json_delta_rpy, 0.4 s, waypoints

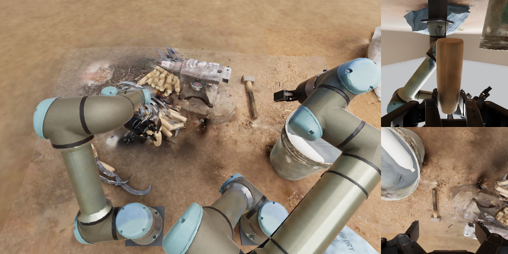R 374 -312 626, 50 -1 -87, 0 100 -1, 87. L 355 202 398, -53 -83 19, 84 -54 -2, 35. Camera -87 48 1197, 52 0 -86, -1 -100 0

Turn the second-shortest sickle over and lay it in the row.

{"right": {"position": {"x": 0.0, "y": 0.0, "z": 0.1}}, "left": {"position": {"x": 29.2, "y": -25.0, "z": -14.0}, "rotation": {"roll": 5.4, "pitch": 20.1, "yaw": 2.0}, "grip": 0.00}}
